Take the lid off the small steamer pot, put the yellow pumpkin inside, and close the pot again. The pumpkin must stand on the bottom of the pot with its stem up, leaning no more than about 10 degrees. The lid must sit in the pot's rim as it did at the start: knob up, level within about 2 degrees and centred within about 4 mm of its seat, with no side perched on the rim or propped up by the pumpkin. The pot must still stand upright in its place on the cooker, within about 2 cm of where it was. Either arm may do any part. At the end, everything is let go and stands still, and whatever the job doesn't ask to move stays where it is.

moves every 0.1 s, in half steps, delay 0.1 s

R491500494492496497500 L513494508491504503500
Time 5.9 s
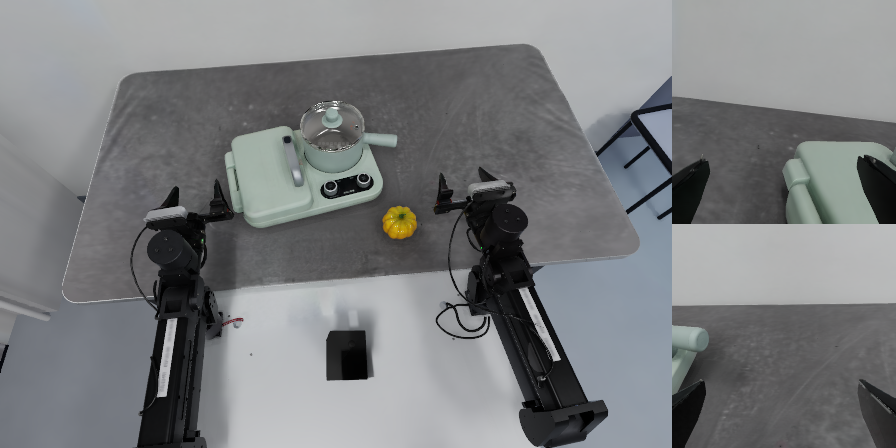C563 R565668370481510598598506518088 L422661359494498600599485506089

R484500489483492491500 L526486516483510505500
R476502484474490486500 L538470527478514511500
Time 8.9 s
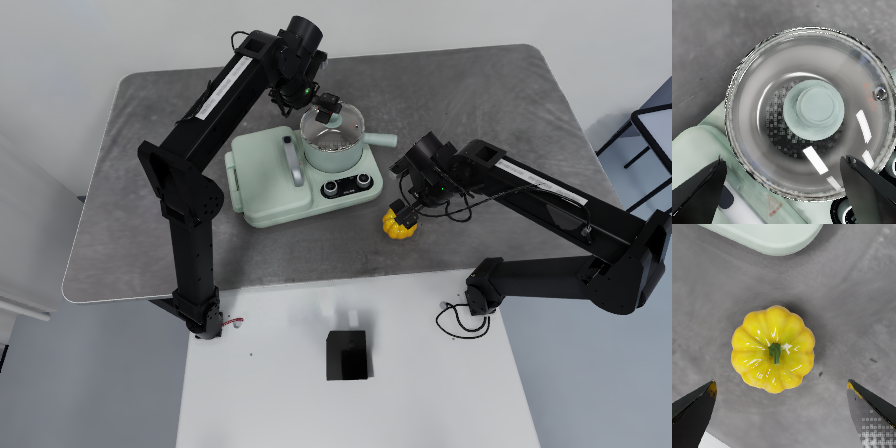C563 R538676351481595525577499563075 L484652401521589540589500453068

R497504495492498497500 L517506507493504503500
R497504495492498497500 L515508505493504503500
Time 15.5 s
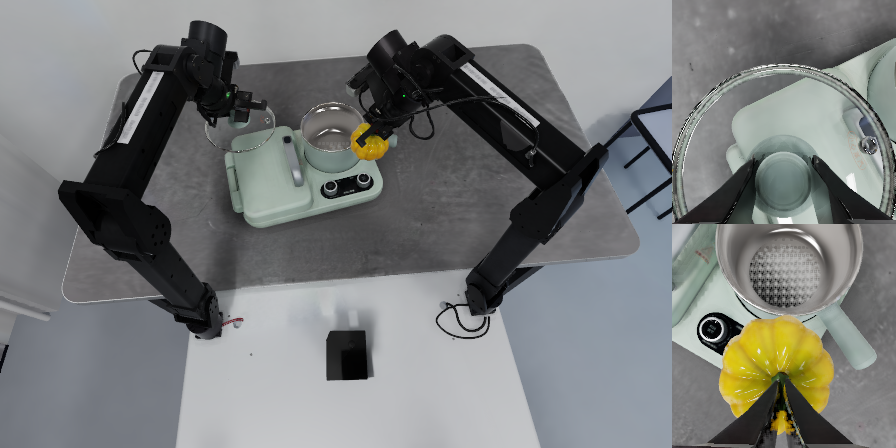C563 R515646380473591532570495571003 L442648395507587548599501484030

R469496542 L496488501505498495490
R463498551 L507490505505500495490
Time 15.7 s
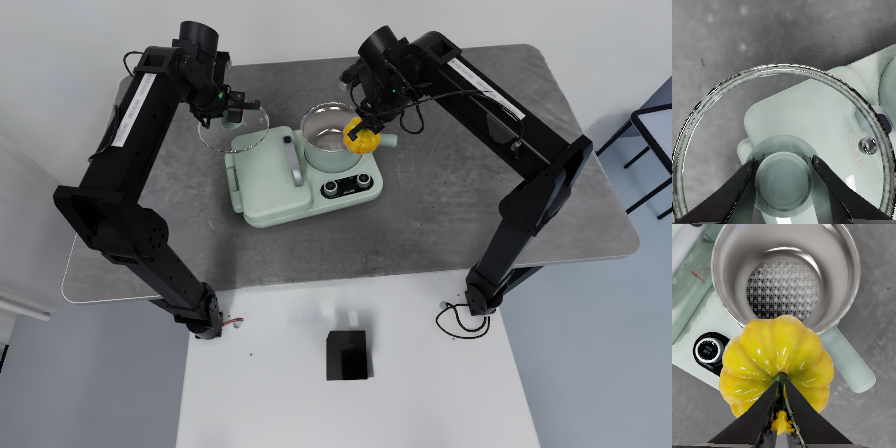C563 R511646385472590534570495571003 L439648394505587549599501486030

R456506560 L507490505505502495490
R474506536 L507490505505502495490
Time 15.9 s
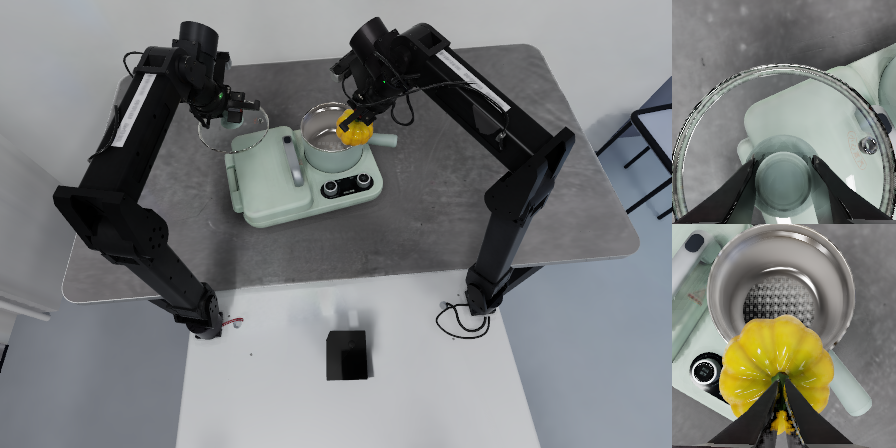C563 R507646390472589535571495571003 L439648394505587548599502486030

R477506531 L507488505505500495490
R474504532 L505490505
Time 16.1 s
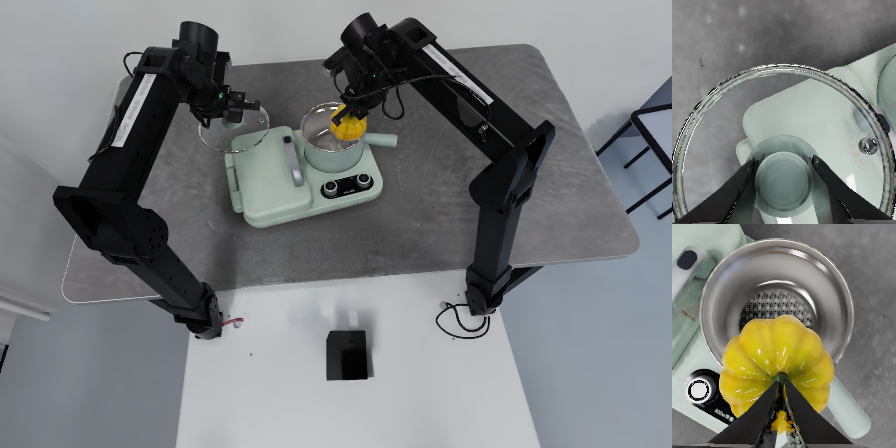C563 R504647394472590535571495571003 L440648394506587549599501486030

R474508534 L502492502
R480508525498502500498 L502494502
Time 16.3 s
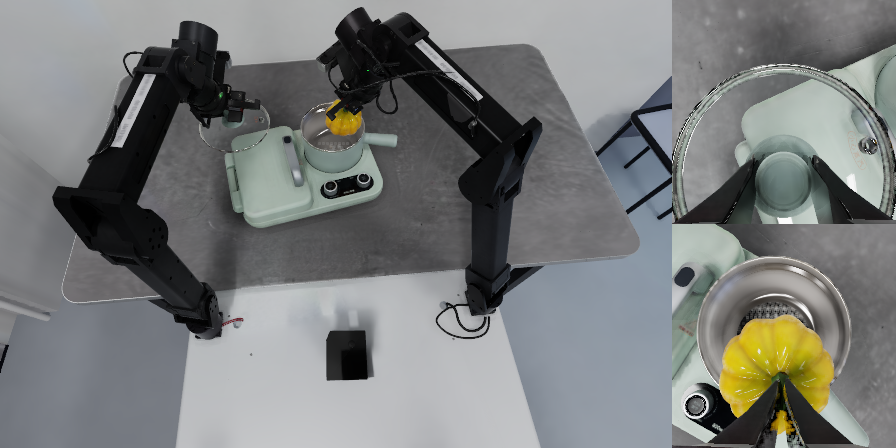C563 R501647398472589535571495571003 L440647395507587549599500486030

R485504520 L502494502
R492502511 L500496502
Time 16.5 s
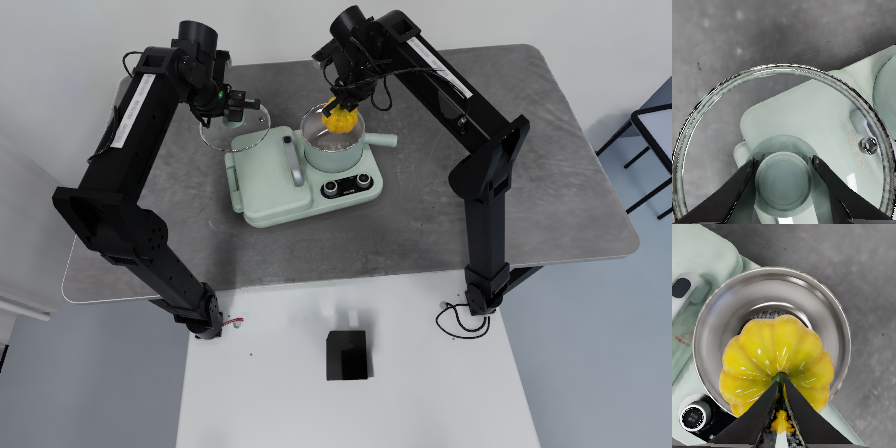C563 R499648400472589535571495571003 L440647395507586550599500485030

R494504509
R492504509
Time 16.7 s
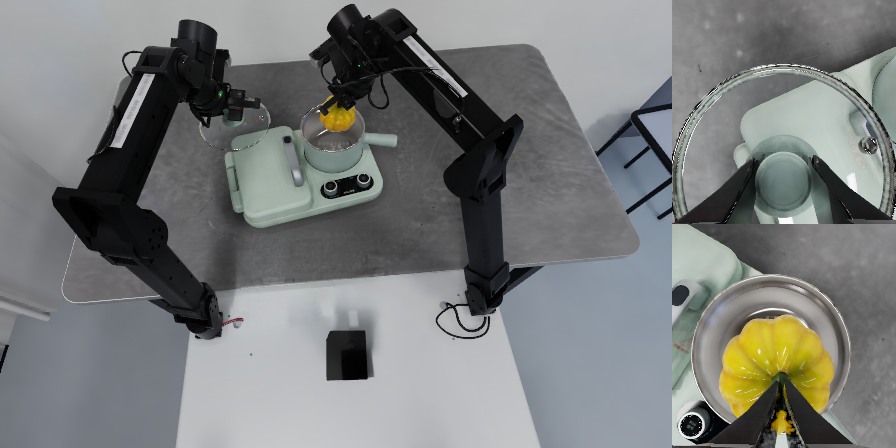C563 R498648402472589535571494571003 L440647395507586550599500486030

R492506511
R492506511
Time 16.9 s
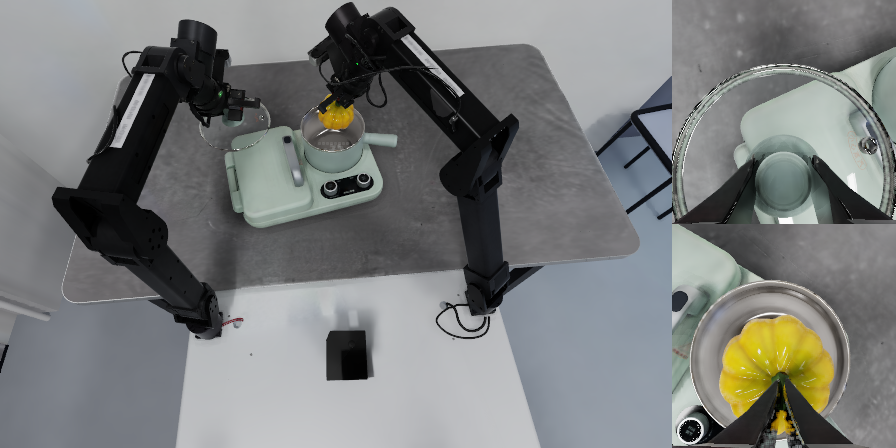C563 R497648403472589535571494570003 L440647395507586550599500486030

R492504511
R492504509
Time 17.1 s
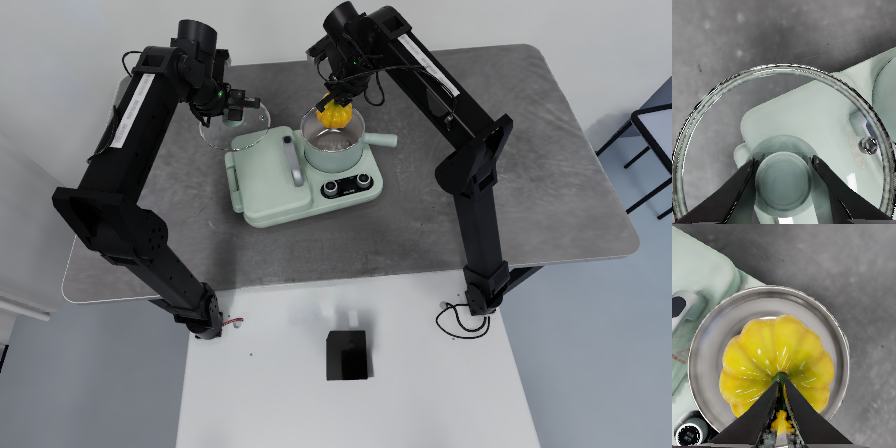C563 R496648404472589535571494570003 L440647395507586550599500486030

R497506504
R500504500
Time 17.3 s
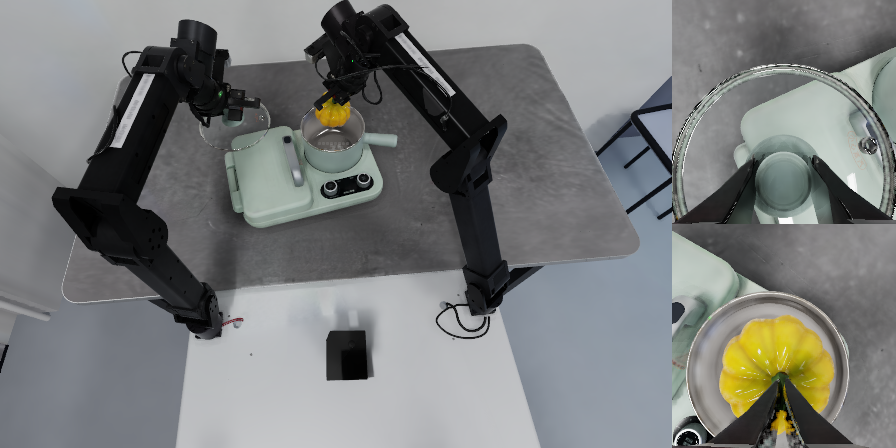C563 R496649405472589535571494570003 L440647395507586550599500486030

hold
hold
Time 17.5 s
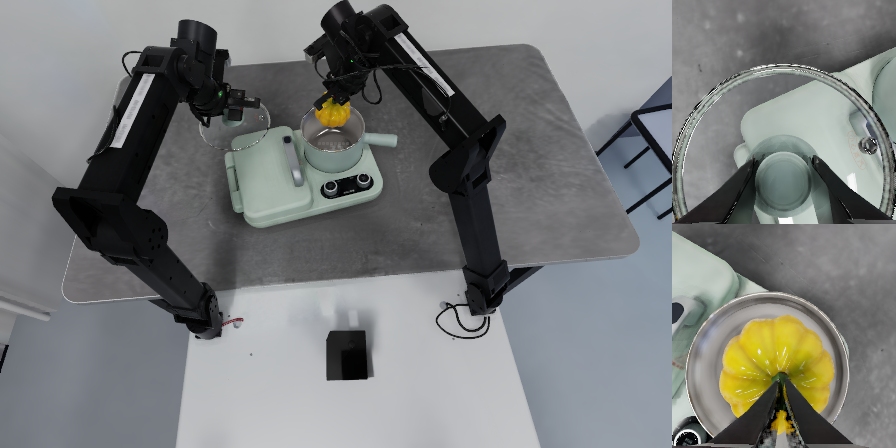C563 R496649405472589535571494570003 L440647395507586550599500486030

R500504498
hold
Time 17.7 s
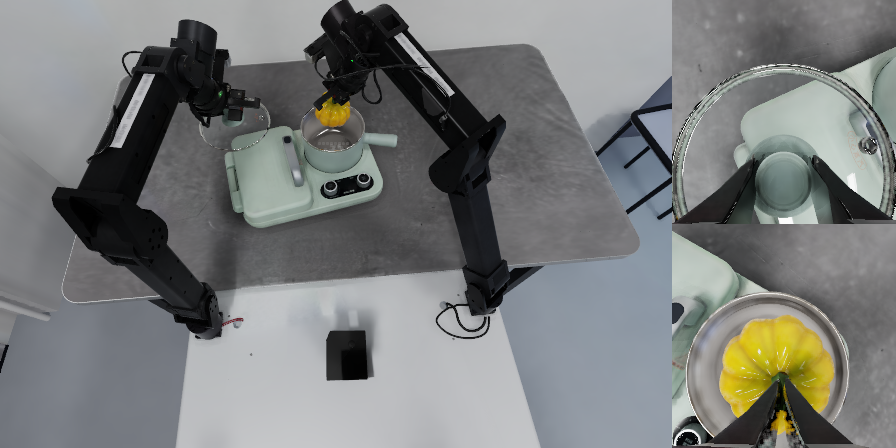C563 R496649405472589535571495570003 L440647395507586550599500486030

hold
hold
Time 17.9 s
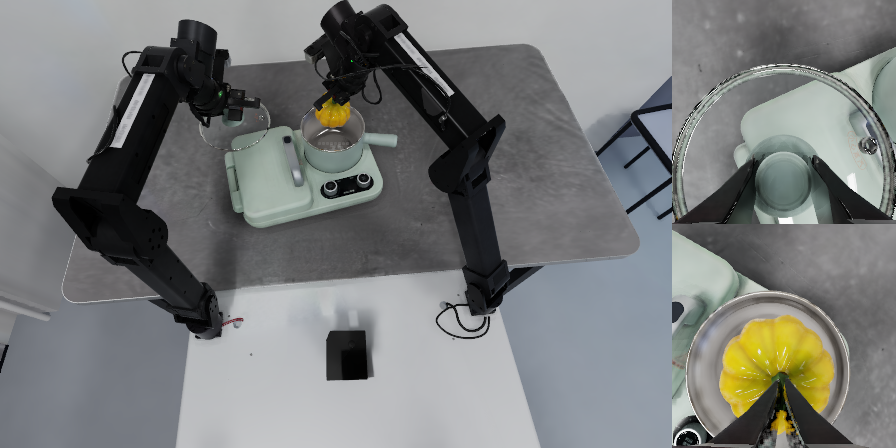C563 R496649405472589535571495570003 L440647395507586550599500486030

hold
hold
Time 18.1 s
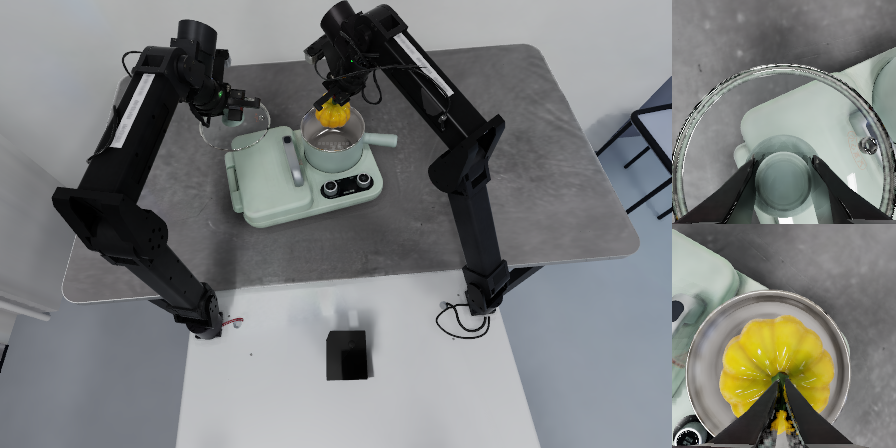C563 R496649405472590535571495570003 L440647395507586550599500486030

R498518500496500497498
R496536499493498493498
R494560499487498490498
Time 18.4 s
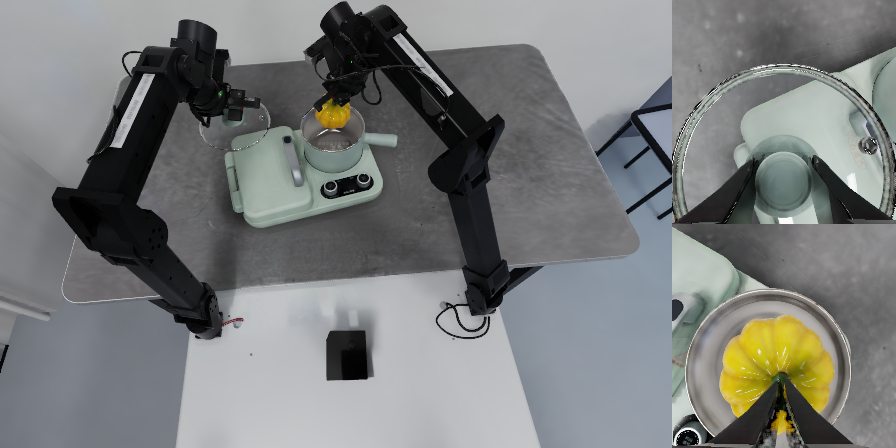C563 R496651405473590534571495570003 L440647395507586550599500486030

R494572497484498487498
R494570497484498487498
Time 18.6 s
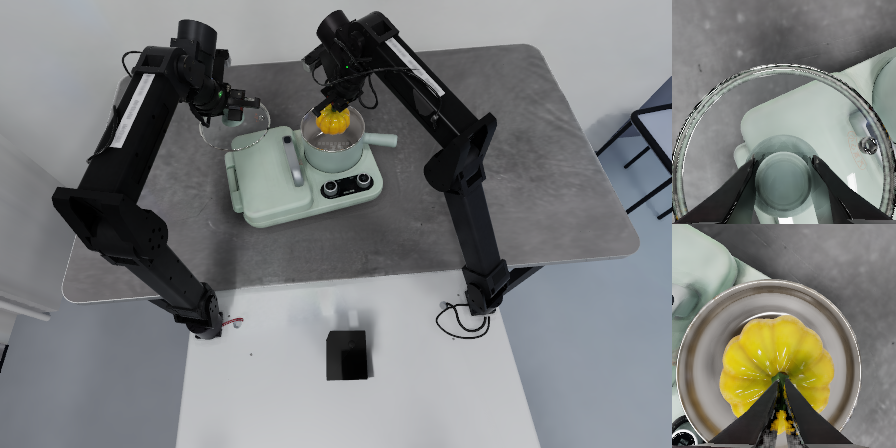C563 R495657405476592530570495571003 L440647395507586550599500486030

R494560497487498490498
R496546497491500492498
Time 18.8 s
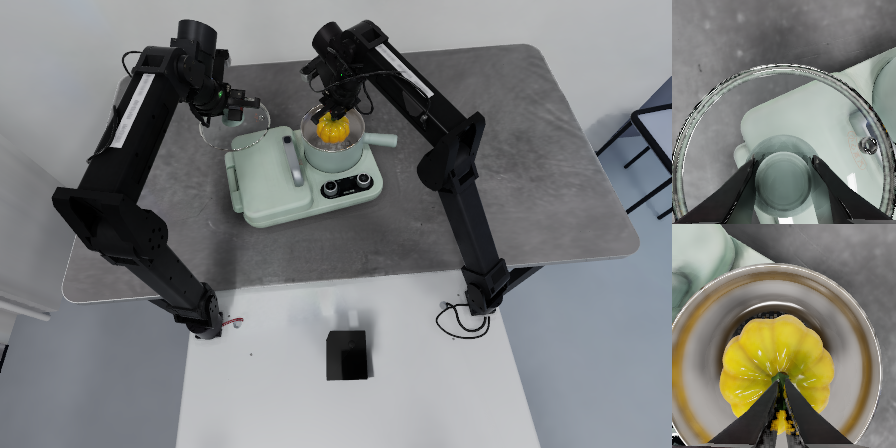C563 R495664405480595524570496571003 L440647395507586550599500486030

R496536497495500495498
R496532499497500495498
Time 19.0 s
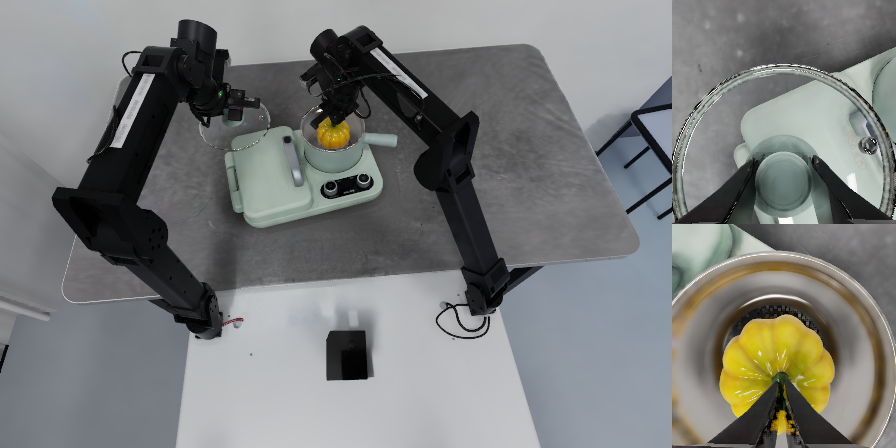C563 R495668405482596522570497572003 L440647395507586550599500486030

R496526501496500497498
R498520502
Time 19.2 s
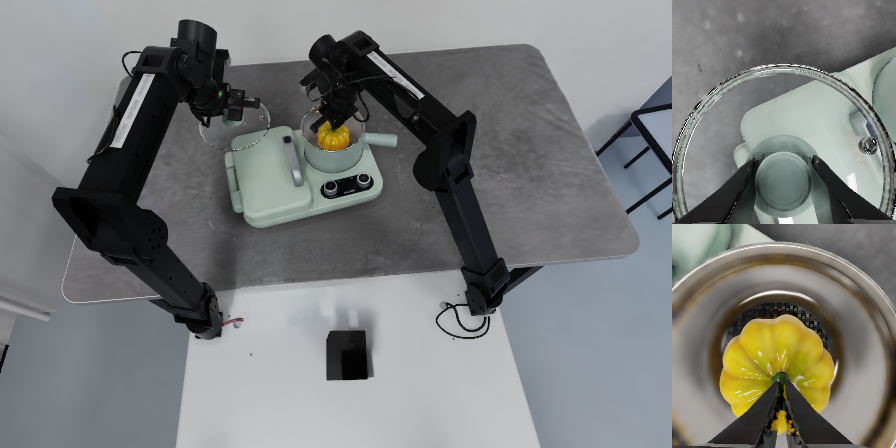C563 R494671405483596520570497572003 L440647395507586550599500486030

R500518502498500498498
R500514502
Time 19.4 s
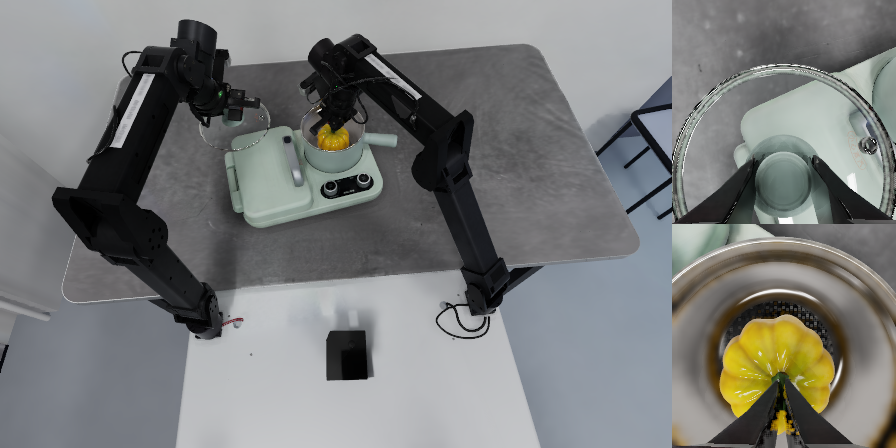C563 R494673405484597519569497572003 L440647395507586550599500486030

R498514502498500498498
R500516502
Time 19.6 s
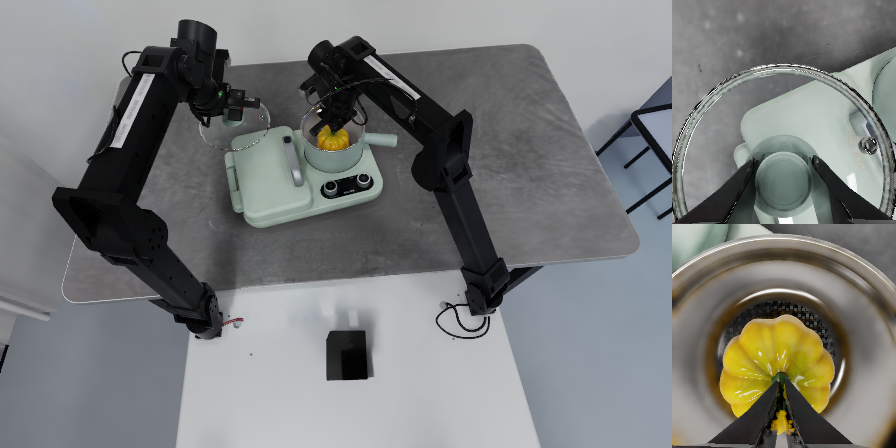C563 R494674405484597519569497572003 L440647395507586550599500486030

R500512500
R500508500
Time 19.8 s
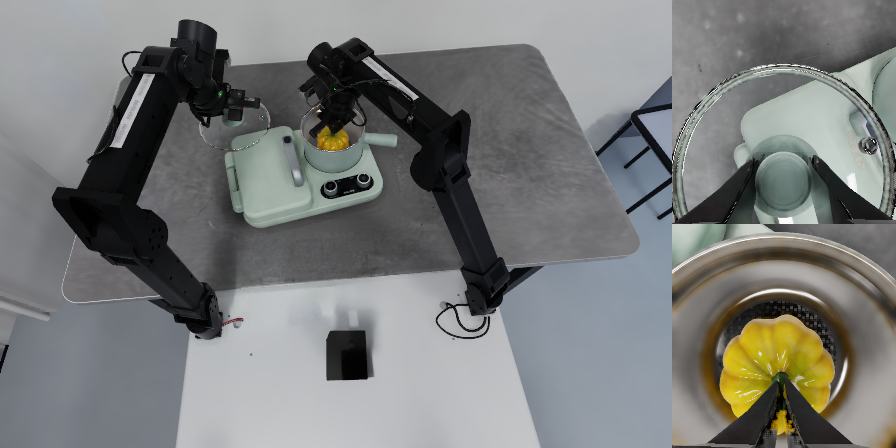C563 R494675405485597518569497572003 L440647395507586550599500486030

hold
R500502500498500498529
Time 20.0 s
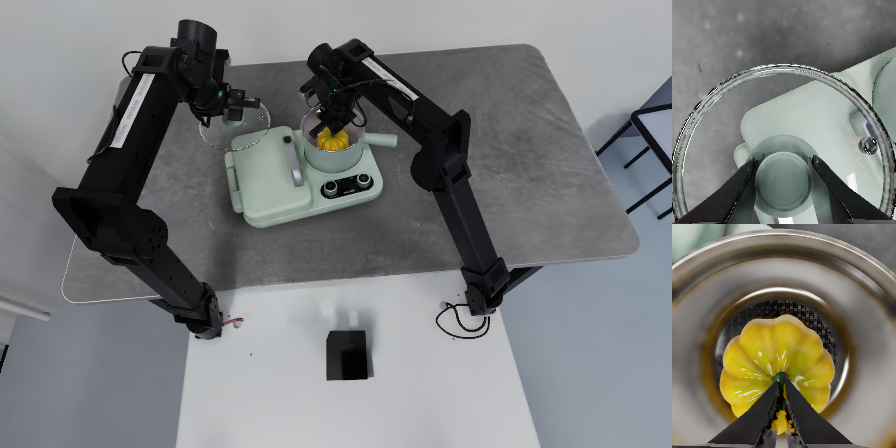C563 R494675405485597518569497572003 L440647395507586550599500486030

R500502502498500498529
R502504498498500498520
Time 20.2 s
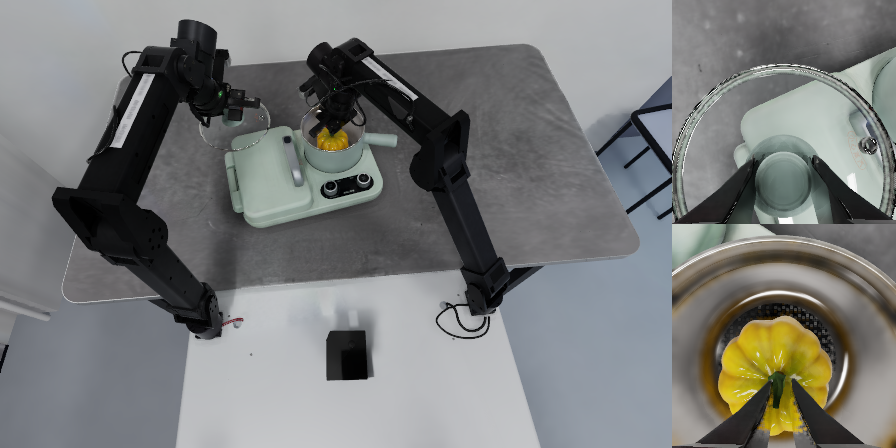C563 R494675405485597519569497572019 L440647395507586550599500486030

R503504496
hold
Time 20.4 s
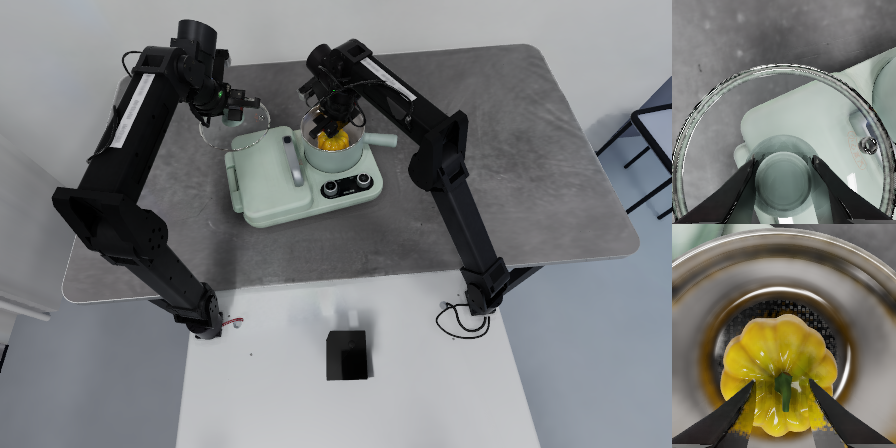C563 R494676405486597517569497572030 L440647395507586550599500486030

hold
hold
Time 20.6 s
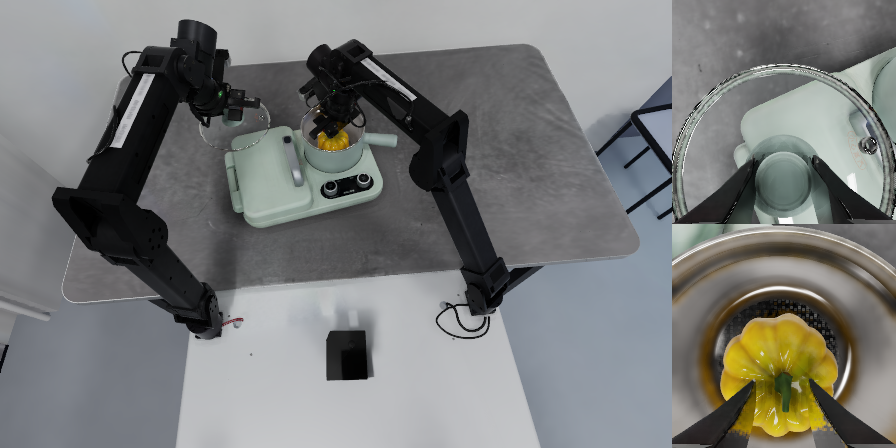C563 R494676405486597518569497572030 L440647395507586550599500486030

hold
hold
